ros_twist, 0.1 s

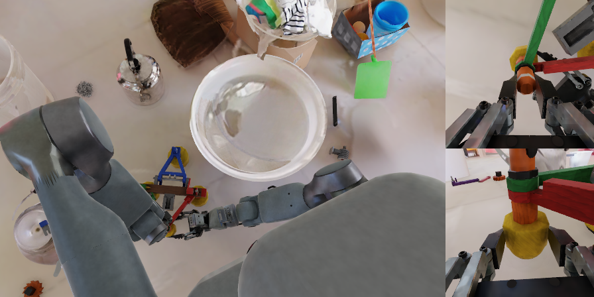R 262 203 55, 26 93 -27, 96 -27 0, 50. L 263 207 143, 1 1 -100, 34 -94 0, 20. Camera 110 68 1198, 28 -14 -95, -44 -90 0

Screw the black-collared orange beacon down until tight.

right_twist: {linear: {x: 0.000, y: 0.000, z: 0.000}, angular: {x: 0.00, y: 0.00, z: 0.00}}
right_gripper: {position: 0.008}
left_twist: {linear: {x: 0.000, y: 0.000, z: 0.000}, angular: {x: 0.00, y: 0.00, z: 0.00}}
left_gripper: {position: 0.010}
